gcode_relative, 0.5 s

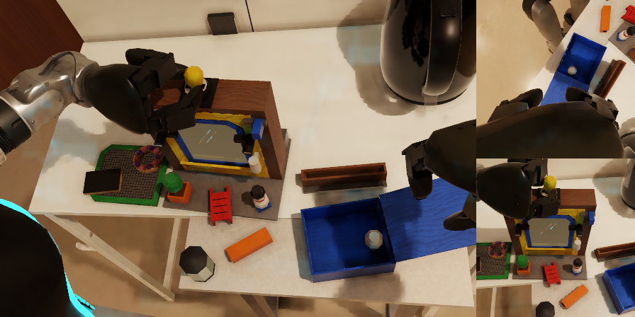R 253 -267 188, -25 25 -94, 74 67 -2, 32, tips -30 63 127, -27 102 122, -56 44 54. L 367 41 236, 74 -58 -35, -65 -75 -11, 21, tips 7 72 130, 3 99 133, 43 41 59. Camera 22 -196 708, 44 27 -86, 21 -96 -20

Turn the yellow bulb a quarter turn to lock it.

T1 G91 G1 X0.0 Y0.0 Z0.0 A0.0 B0.0 C0.0 S30.9
T2 G91 G1 X-0.6 Y-1.0 Z-0.1 A-0.1 B-0.2 C-0.9 S0.0
